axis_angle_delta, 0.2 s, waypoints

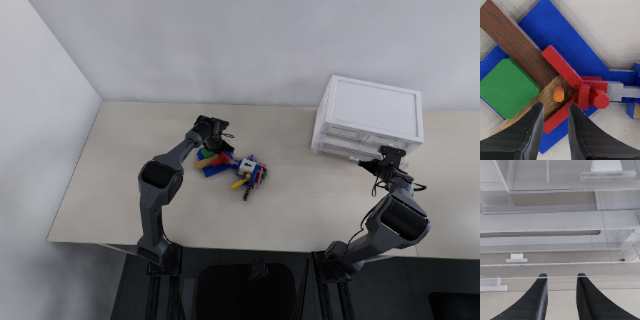R 354 -492 126, 67 -18 -72, -27 -96 -2, 21. L 409 136 97, 13 -4 -99, -34 -94 -1, 18. Camera -93 13 992, 46 2 -89, 3 -100 -1

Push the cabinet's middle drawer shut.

right position: 2.5 -0.6 0.4; rotation: -0.50 -0.68 0.53 2.0; gripper: 2.2
left position: 0.0 0.0 0.0; rotation: 0.91 -0.06 -0.40 0.1; gripper: 1.8
